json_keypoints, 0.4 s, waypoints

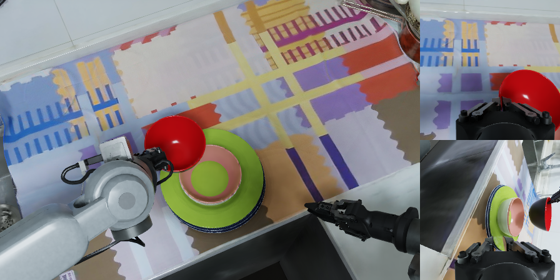R 308 -276 109, 65 54 -53, 41 34 85, 20. L 527 -20 147, 56 -22 -80, -11 -98 19, 5. Camera 132 12 1004, 39 -16 -90, -39 -92 0
{"right": {"points": [230.1, -340.4, 172.8, 300.1, -282.4, 91.9, 316.3, -269.0, 125.3]}, "left": {"points": [459.0, 6.1, 242.1, 525.4, -32.2, 148.9, 528.2, -7.9, 144.2]}}

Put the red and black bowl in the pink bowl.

{"right": {"points": [230.4, -340.7, 172.8, 300.2, -282.8, 91.7, 316.8, -269.1, 125.6]}, "left": {"points": [417.0, -32.4, 223.6, 480.7, -71.9, 129.4, 484.1, -52.5, 125.7]}}
